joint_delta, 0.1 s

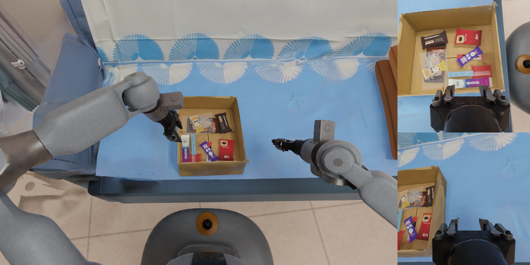R joints -136 -9 96 124 139 -32 48, 462 -267 176, 49 18 -85, 0 -98 -21, 45. L joints 132 51 -93 -93 -50 40 58, 492 96 179, 0 -26 -96, -100 -1 0, 54. Camera 147 7 966, 41 2 -91, 1 -100 -2

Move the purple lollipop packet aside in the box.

R500500500500500500500499 L509544512528535435531496
